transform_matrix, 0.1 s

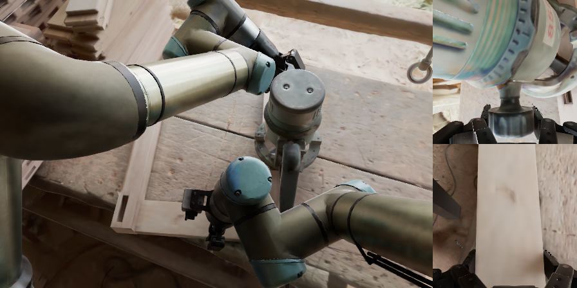R 304 99 13, 8 27 -96, 100 2 9, 80. L 609 -69 141, -20 -68 -70, 7 71 -71, 52. Camera 71 -1 768, 50 14 -85, 14 -99 -8
right matrix: -0.045 0.996 0.076 0.304 0.961 0.022 0.274 0.099 0.271 0.086 -0.959 0.013; gripper: 0.080
left matrix: -0.978 0.066 -0.196 0.609 0.185 0.706 -0.684 -0.069 0.093 -0.705 -0.703 0.141; gripper: 0.052

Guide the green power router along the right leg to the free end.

right matrix: -0.045 0.996 0.076 0.303 0.961 0.022 0.275 0.099 0.272 0.086 -0.958 0.013; gripper: 0.039
left matrix: -0.979 0.067 -0.193 0.619 0.184 0.704 -0.686 -0.067 0.090 -0.707 -0.701 0.142; gripper: 0.013
